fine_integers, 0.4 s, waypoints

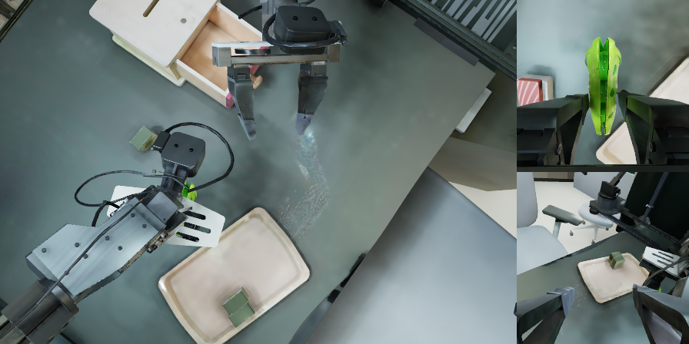R -83 -76 190, -56 73 -38, 71 66 24, 57. L -31 104 60, 2 -3 -100, -94 -34 0, 26. Camera -127 17 727, 6 -6 -100, -81 -59 -1
-8261,-7565,18958,-6649,-19361,-7578,5656,-3129,10393,6041,25588,-17923,499,2639

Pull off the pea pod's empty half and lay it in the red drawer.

-8263,-7561,18969,-6650,-19358,-7575,5568,-5813,7647,9584,20591,-18554,5089,1384
